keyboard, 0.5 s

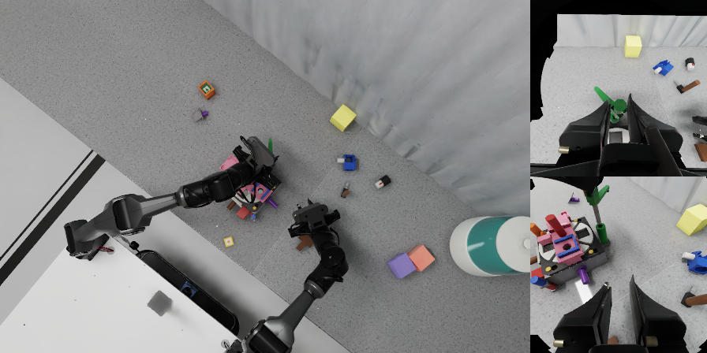R 126 1416 149, -28 65 71, 93 -1 37, 23. L 22 1352 274, 53 69 50, 69 -1 -72, 23. Camera 1503, 1 99 16, 100 -1 0

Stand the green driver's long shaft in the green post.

L> a1 f6 w2 x23
